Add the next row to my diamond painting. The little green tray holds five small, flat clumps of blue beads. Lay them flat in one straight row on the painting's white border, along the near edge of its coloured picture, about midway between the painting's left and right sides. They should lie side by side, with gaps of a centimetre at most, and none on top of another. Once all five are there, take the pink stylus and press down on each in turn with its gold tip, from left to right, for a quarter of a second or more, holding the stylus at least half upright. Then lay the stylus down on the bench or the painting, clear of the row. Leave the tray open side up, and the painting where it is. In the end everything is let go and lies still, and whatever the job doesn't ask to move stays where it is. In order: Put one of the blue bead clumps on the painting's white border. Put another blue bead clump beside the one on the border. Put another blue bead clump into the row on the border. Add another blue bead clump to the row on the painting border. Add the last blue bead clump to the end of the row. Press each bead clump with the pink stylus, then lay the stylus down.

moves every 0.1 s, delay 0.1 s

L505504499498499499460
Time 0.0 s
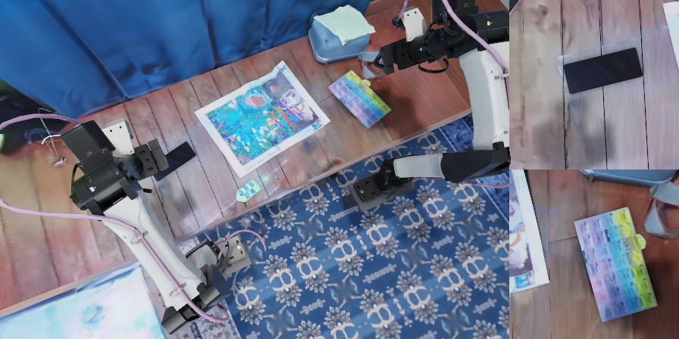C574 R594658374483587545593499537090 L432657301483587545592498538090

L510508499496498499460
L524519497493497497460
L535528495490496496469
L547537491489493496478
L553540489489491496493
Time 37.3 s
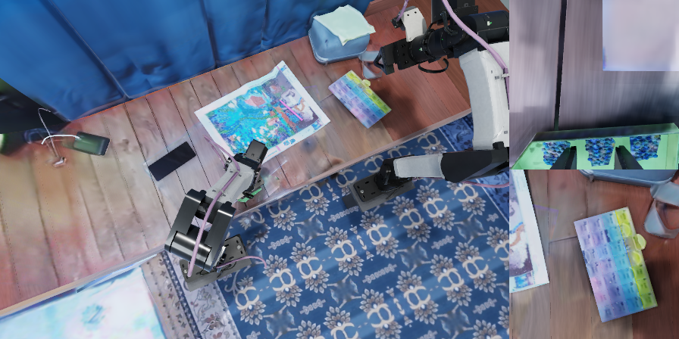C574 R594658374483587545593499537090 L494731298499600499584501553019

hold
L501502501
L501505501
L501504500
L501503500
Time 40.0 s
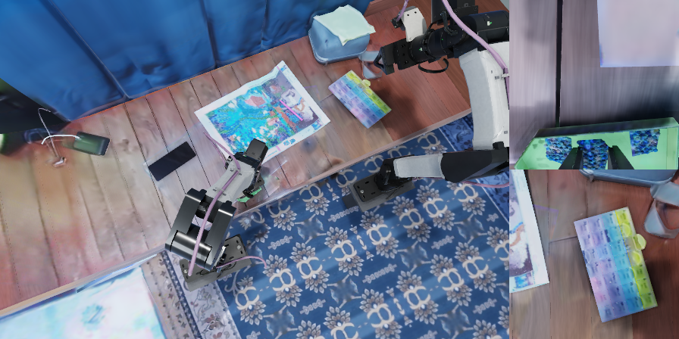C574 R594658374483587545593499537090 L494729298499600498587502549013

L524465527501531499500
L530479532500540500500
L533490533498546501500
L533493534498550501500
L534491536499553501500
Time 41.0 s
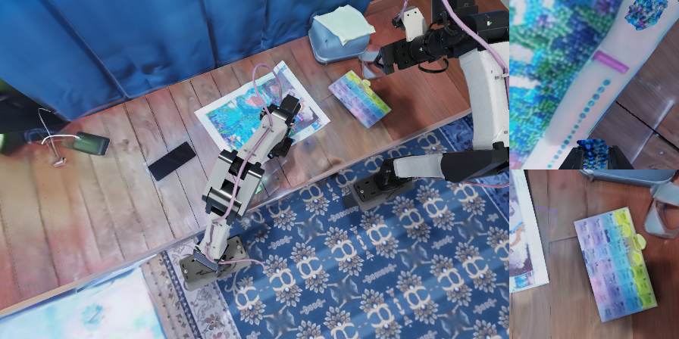C574 R594658374483587545593499537090 L516722329501600500590500456013

L524506520498544501500
L514513507498533502500
L508516500498524501500
L506510498499515500500
L506506499501509499500
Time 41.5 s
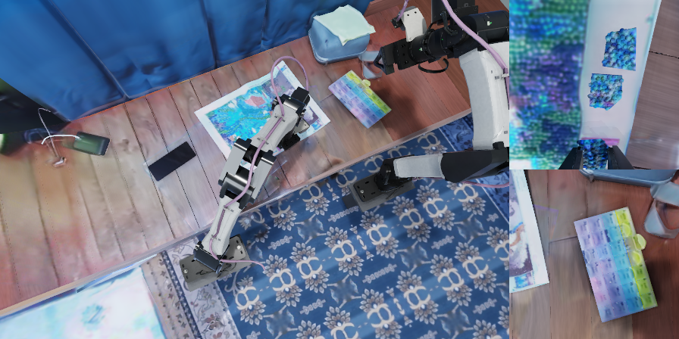C574 R594658374483587545593499537090 L524728338499600498559498420013

L506502500501505499500
L505500500501503499500
L506497500
L506497500
L505497499
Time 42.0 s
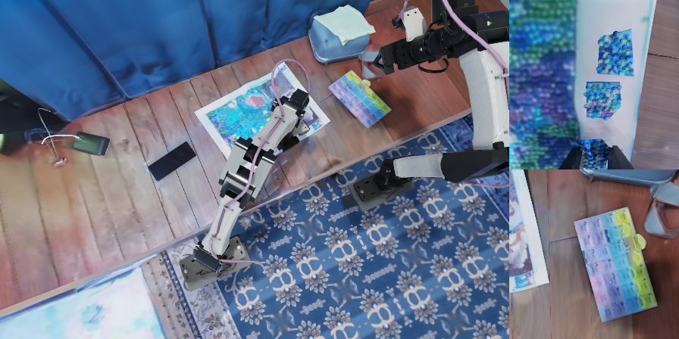C574 R594658374483587545593499537090 L524730338499600498555499417013

L505497499
L505497499
L504497499
L502497500
L501497501
L500497502
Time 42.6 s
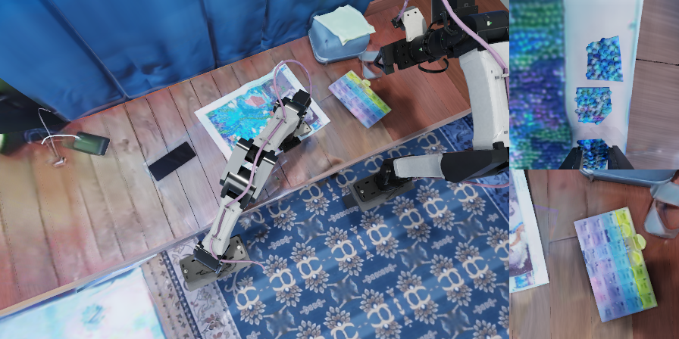C574 R594658374483587545593499537090 L525730337500600498554499416013

L500497501
L500497501
L500497502
L500497501
L500497501
L500497501
L500497501
L500497501
L500498501
L500498501
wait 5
L499502499
L497505498500501500500
L497505498
L498508497
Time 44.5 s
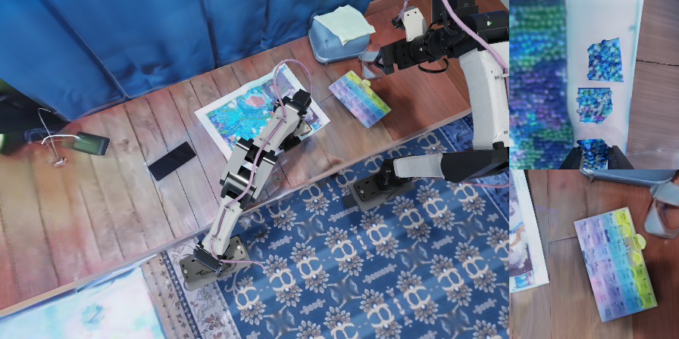C574 R594658374483587545593499537090 L525730337500600498554499416013

L499509498
L500507499
L500505500
L500504500
L500504500
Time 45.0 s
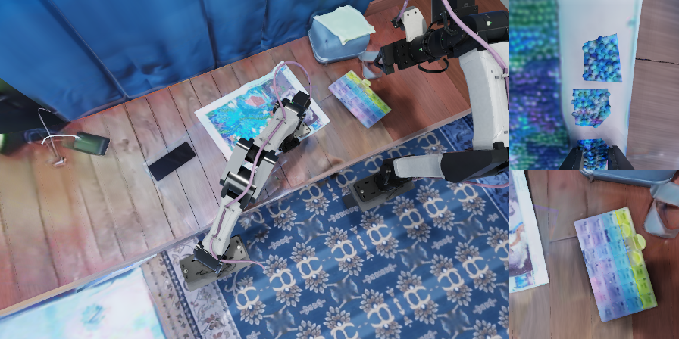C574 R594658374483587545593499537090 L525731337499600498553499415013

L499504499
L499503499
hold
hold
hold
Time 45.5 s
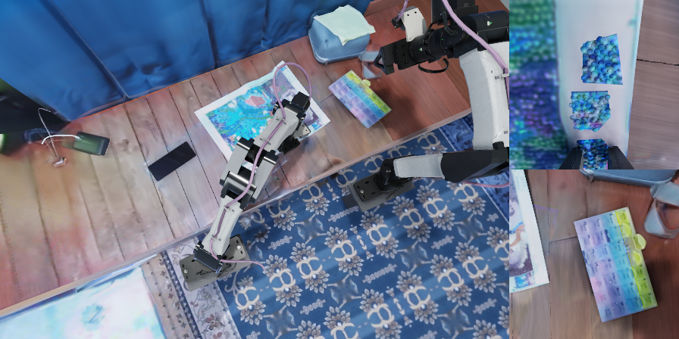C574 R594658374483587545593499537090 L525732337499600498553499415013

hold
L500499499
L500499500500500500511
L500499500500500500511
L500499500500500500507
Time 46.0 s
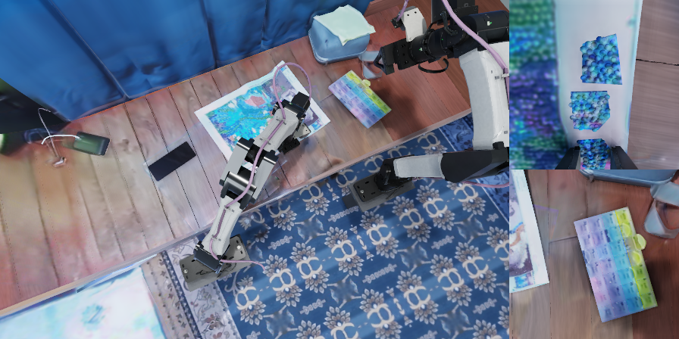C574 R594658374483587545593499537090 L525732337500600498553499415019

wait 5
L500496500
L500493500
L500485500
L499476500
L495467495501493500500
L491460490501487500500
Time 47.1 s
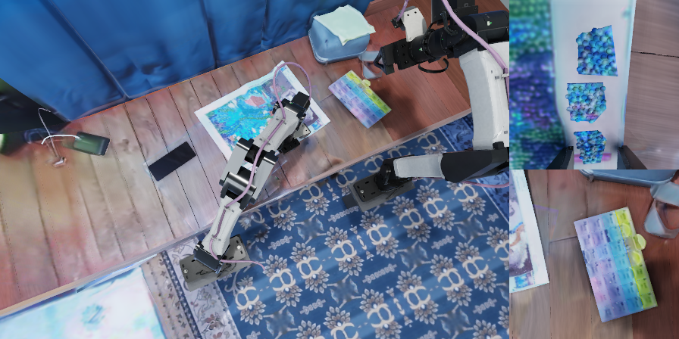C574 R594658374483587545593499537090 L524731336499600497553498415022

L481467477501476500495
L471480465499467501495
L464494457498458501500
L465499462500452500500
L467500467503447500500
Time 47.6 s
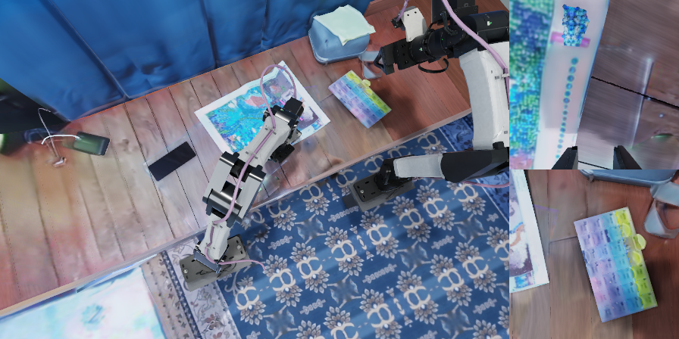C574 R594658374483587545593499537090 L515721323498600496575498434018

L469498470504444499500
L470498471504443499500
L470498470504442499500
L470499469503444499500
L470500467503446500500
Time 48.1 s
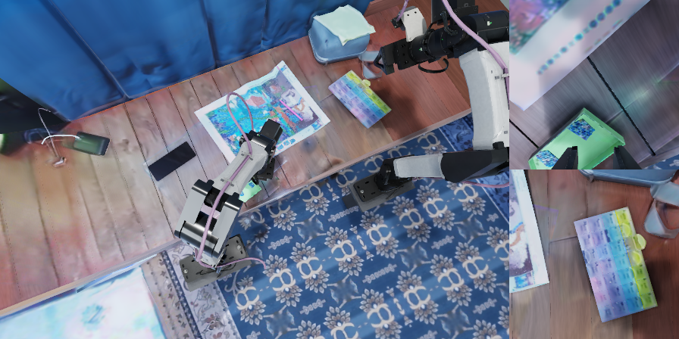C574 R594658374483587545593499537090 L502720308499600497599501485018

L472504470502451500500
L475508473501455500500
L483516484501466500500
L491521493501475500500
L497520501501484500500
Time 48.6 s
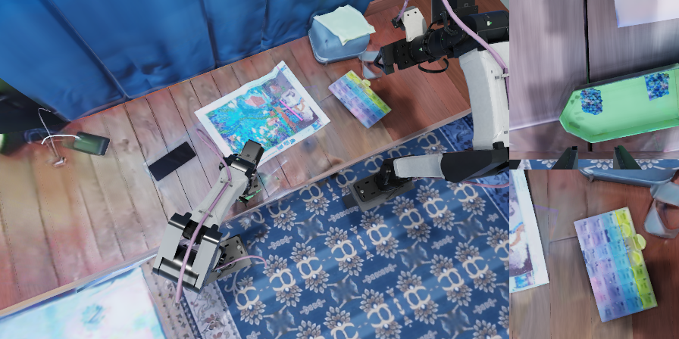C574 R594658374483587545593499537090 L491722293499600498591501542018

L500516505501490499500
L500511505501493500500
L499509503499495500500
L498506501499496501500
L498506500498497501500
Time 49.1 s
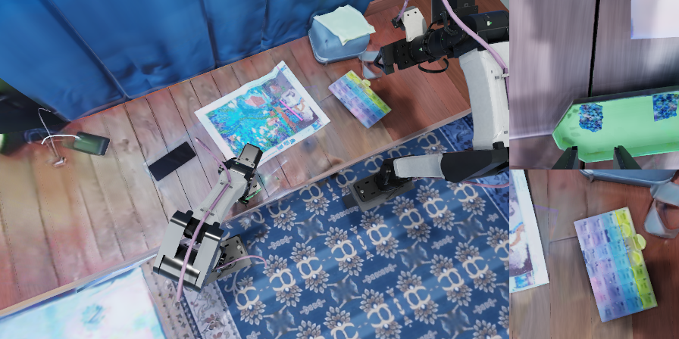C574 R594658374483587545593499537090 L491726294501600501587499549018

L498506499498497501500
L498506499498497501500
L498505499498497501500
L498503499
L498501499
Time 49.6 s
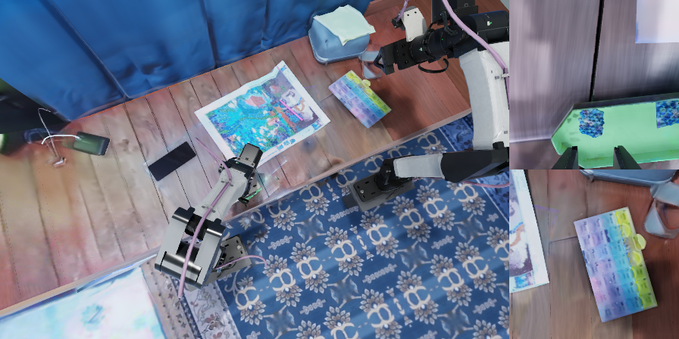C574 R594658374483587545593499537090 L491727294500600500586500551018

hold
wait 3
L500503500500499500500
L501506500500498500500
L501508501500497500500
L501509502
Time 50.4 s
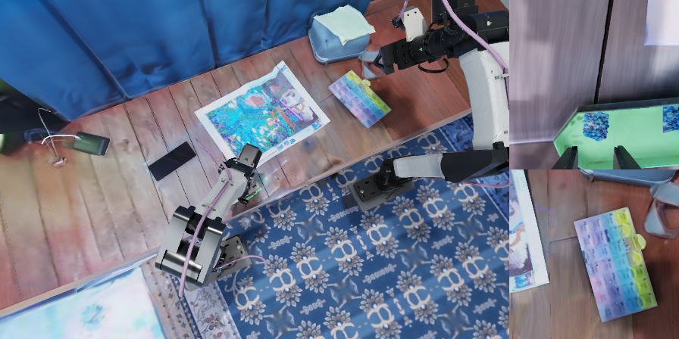C574 R594658374483587545593499537090 L491728293500600499585500553018

L501509502
L501509502
L501506502
L501503503
L501501503
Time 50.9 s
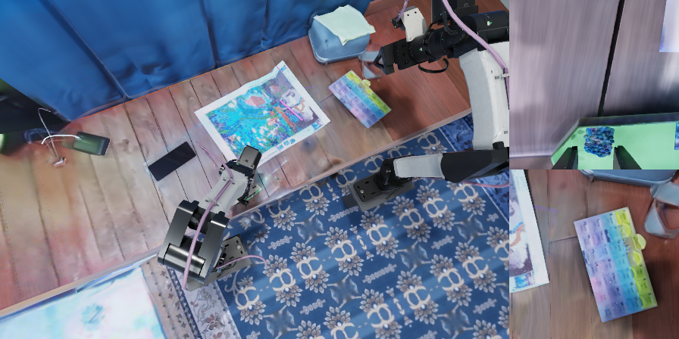C574 R594658374483587545593499537090 L490731293500600499584501554018

L501501502
hold
hold
L500503501
L500505500
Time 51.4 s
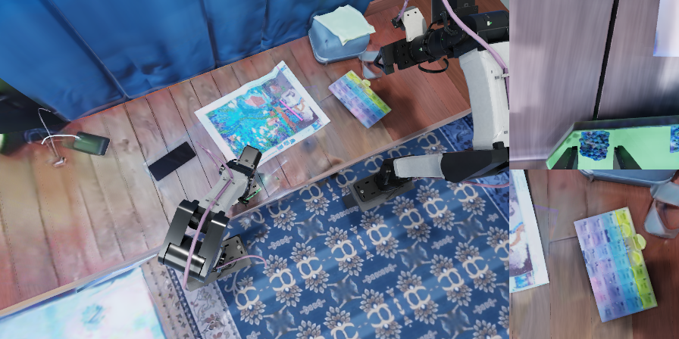C574 R594658374483587545593499537090 L491731294500600500584500554018

L500504500
L500502500
hold
hold
hold
L500501500500500500491
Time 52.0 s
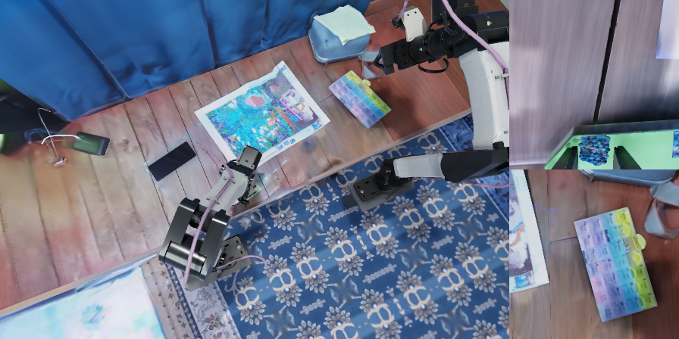C574 R594658374483587545593499537090 L491732294500600499584500554018

L500501500500500500491
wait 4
L499498499
L499495499
L499487499
L500479500
L501467502500507500500
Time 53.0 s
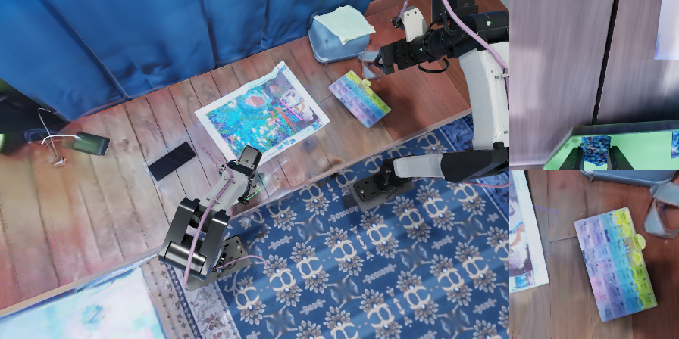C574 R594658374483587545593499537090 L491732294500600499584501554012

L504457506501513500500
L513459520502525499500
L520466527500534500500
L526479534499543501500
L530489535498549501500
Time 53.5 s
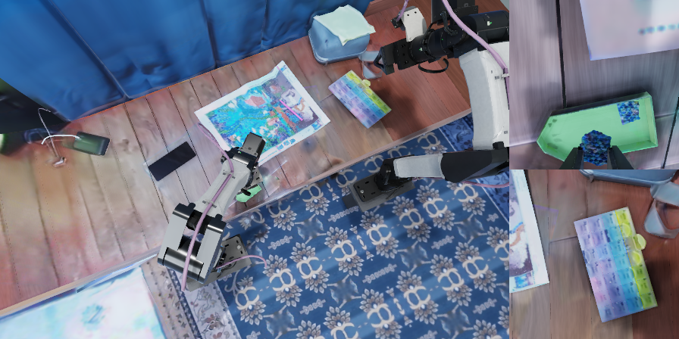C574 R594658374483587545593499537090 L494721301501600501593499537012

L531493536499554501500
L531492537500557500500
L533491540500559500500
L534491540500559500500
L534492539500558500500
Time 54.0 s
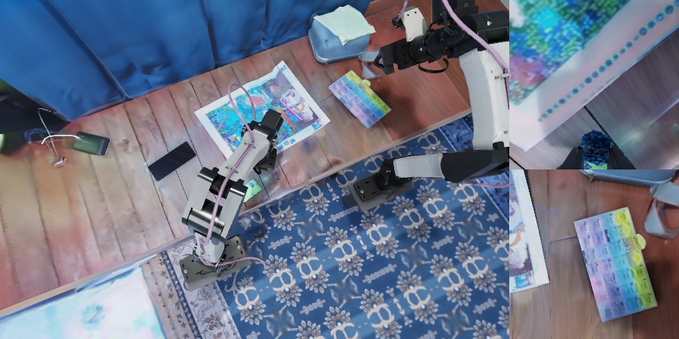C574 R594658374483587545593499537090 L506721318500600499597499478012

L532492536500556500500
L527500529499551501500
L523507523499547501500
L514514510499536501500
L509517502499527501500
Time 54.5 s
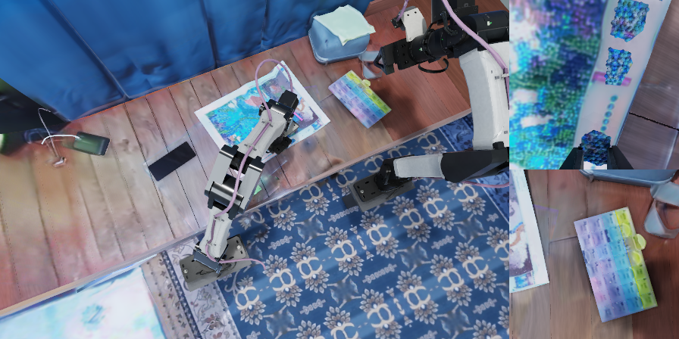C574 R594658374483587545593499537090 L516725333500600499569499428012

L506511500500518500500
L507508501501512499500
L507504501501508499500
L507501501501506499500
L507499500501505499500
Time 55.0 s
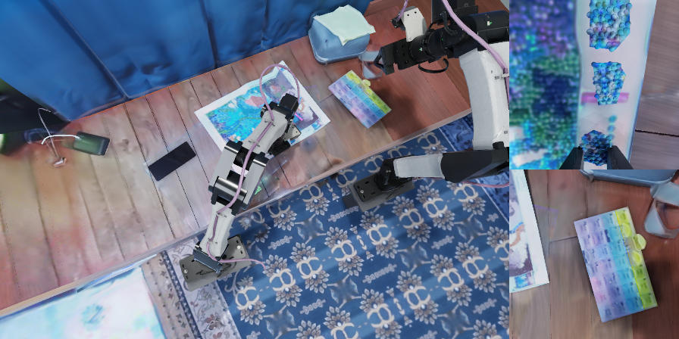C574 R594658374483587545593499537090 L516729333499600497557498418012

L507498500501504499500
L506498499501504499500
L506498499501504499500
L506498499501503500500
L504498500
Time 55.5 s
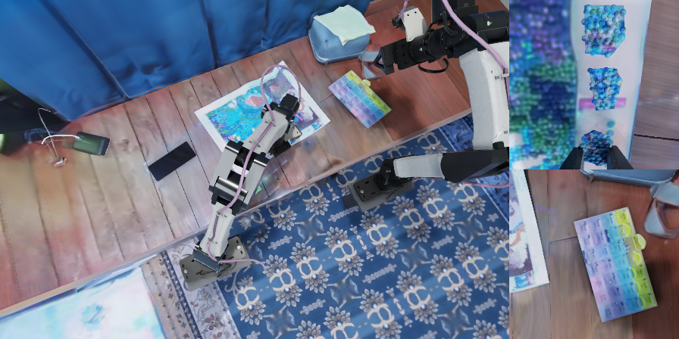C574 R594658374483587545593499537090 L517730333500600498554499416012

L502498501
L500498502
L500498502
L500498502
L500498502
L500498502
L500498502
L500498502
L500498501
L500498501
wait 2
L499502500
L499505500
L498508499500501499500
L498510499
L498510497
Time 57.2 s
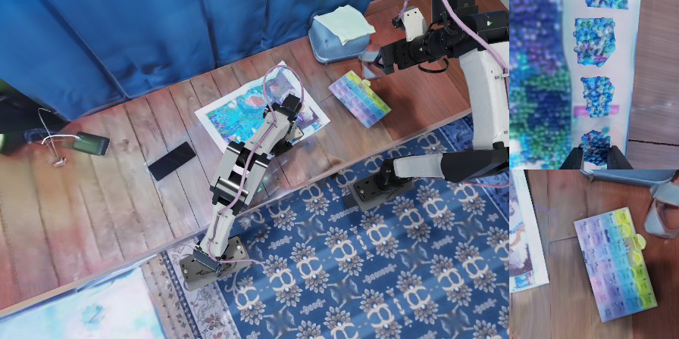C574 R594658374483587545593499537090 L518730333500600499553500415012

L498508497
L497507496
L497507496
L497507496
L496507495
L497506496
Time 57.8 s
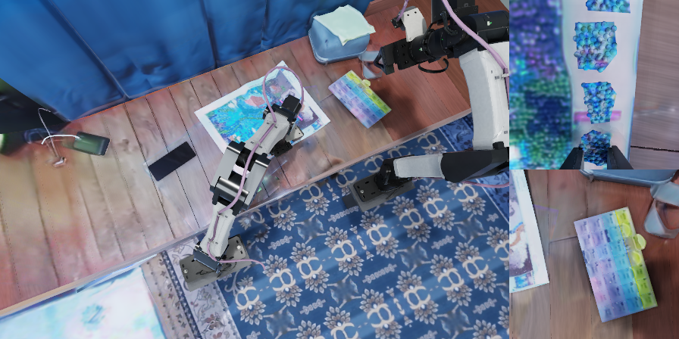C574 R594658374483587545593499537090 L518731333500600500552500415012

L498504498
hold
hold
hold
L499501500499500500511
L500501499499500500511
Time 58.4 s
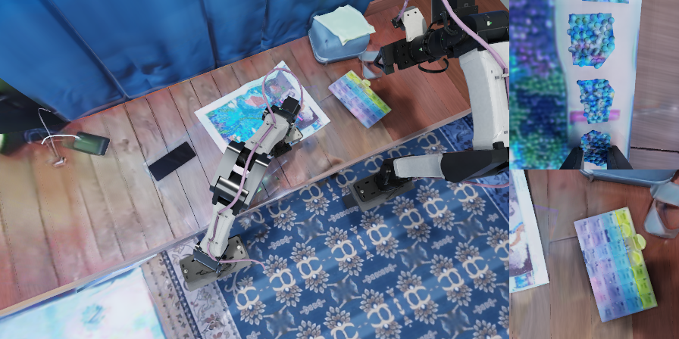C574 R594658374483587545593499537090 L518732333500600499552499415013

L500501499499500500508
hold
hold
hold
hold
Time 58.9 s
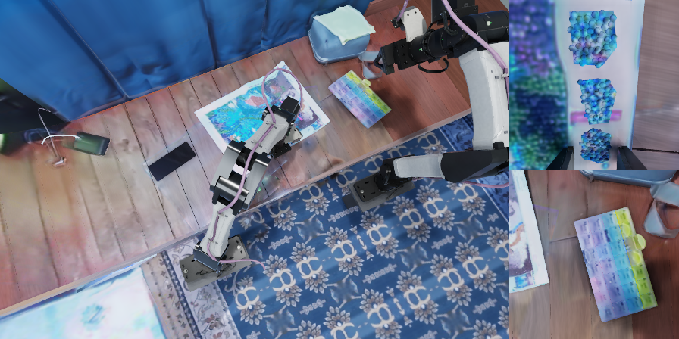C574 R594658374483587545593499537090 L517732333500600499552499415022

hold
L501497500
L500495500
L501490500
L501487501
L500480501501495500500
L500475500501491500500
L497470494501480500495
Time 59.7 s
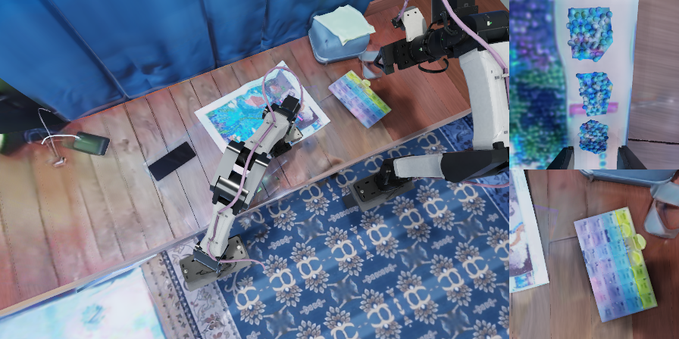C574 R594658374483587545593499537090 L517730332499600497553498415022

L493465489502471500495
L487467480503462499500
L482471472503456499500
L478480467502450500500
L479487470503446500500
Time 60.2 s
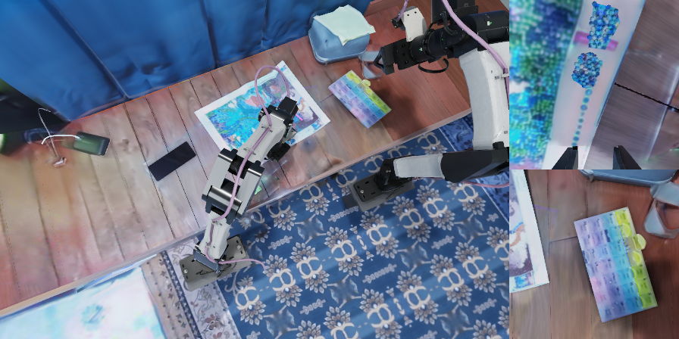C574 R594658374483587545593499537090 L513723325498600495579499439018

L481490472505443499500
L481490473506442499500
L482489474507442499500
L482489476507442499500
L483494478506445499500
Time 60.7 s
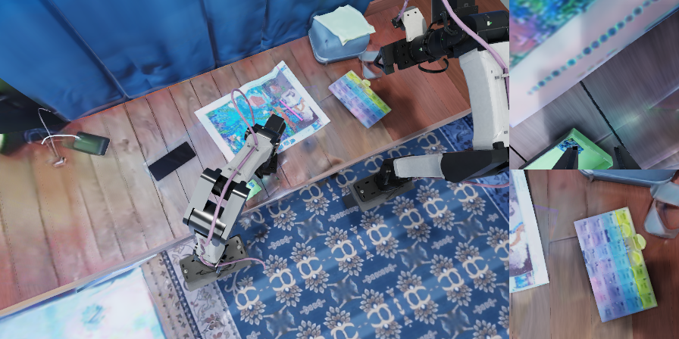C574 R594658374483587545593499537090 L504722310498600494600502498018

L484497479506447500500
L488504486505452500500
L492509491505457500500
L496511499505468499500
L499510503506478499500
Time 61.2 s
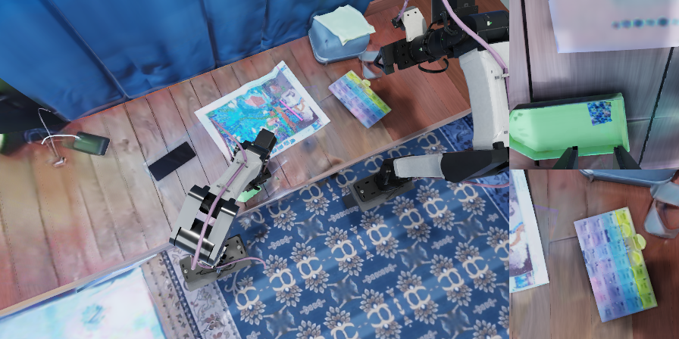C574 R594658374483587545593499537090 L499725301499600495586504552018

L500506506506487499500
L500504506505492499500
L499502504504495500500
L499501502503496500500
L498501501502497501500
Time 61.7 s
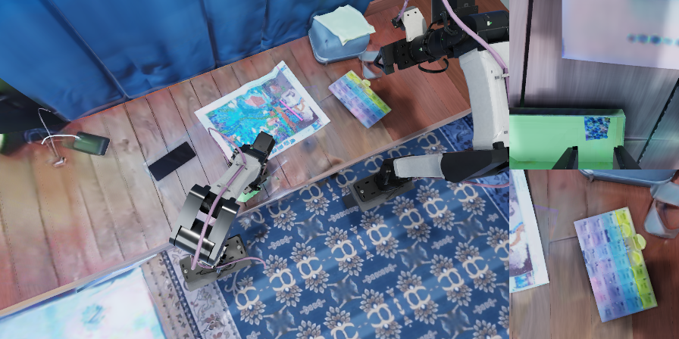C574 R594658374483587545593499537090 L499727302501600498578501562018

L497501500502497501500
L497500500501497501500
L497500499501498501500
L497500499
L497500500
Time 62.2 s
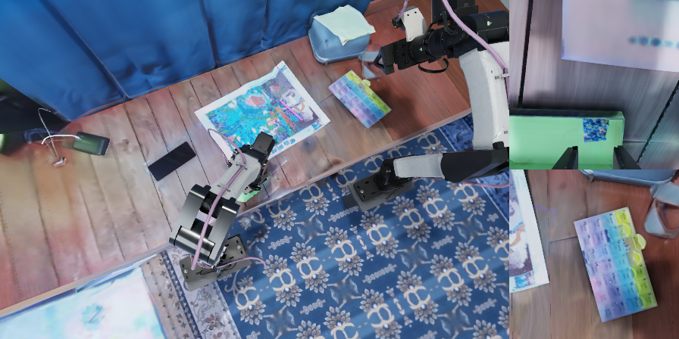C574 R594658374483587545593499537090 L499728302501600498577501564018

L498498501
L499497503
L499497503
L500497502
L500497502
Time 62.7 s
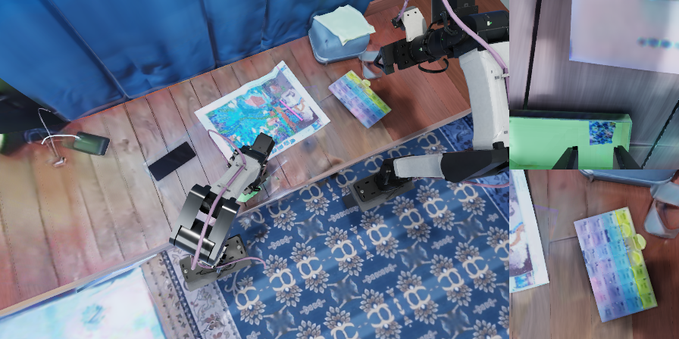C574 R594658374483587545593499537090 L499728301500600498577501564018

L501498501
hold
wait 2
L500503500500501500500
L500506499500503500500
L500509499500504500500
